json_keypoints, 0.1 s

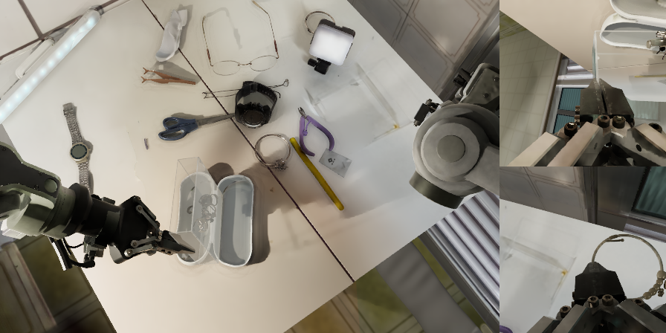R 543 -344 137, 55 -31 -78, -50 -87 -1, 3. L 330 49 110, -12 -76 -63, 99 -2 -16, 2. Camera 159 -20 841, 38 -2 -92, 1 -100 3
{"right": {"points": [477.2, -307.3, 230.6, 549.0, -334.1, 137.6, 537.6, -353.9, 137.3]}, "left": {"points": [344.4, 141.1, 186.0, 341.0, 49.3, 108.0, 319.2, 49.7, 111.6]}}

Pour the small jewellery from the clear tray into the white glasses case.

{"right": {"points": [477.1, -307.2, 230.6, 548.2, -335.3, 137.6, 538.3, -352.7, 137.4]}, "left": {"points": [344.2, 155.0, 176.1, 340.2, 57.4, 105.8, 320.5, 57.9, 109.1]}}
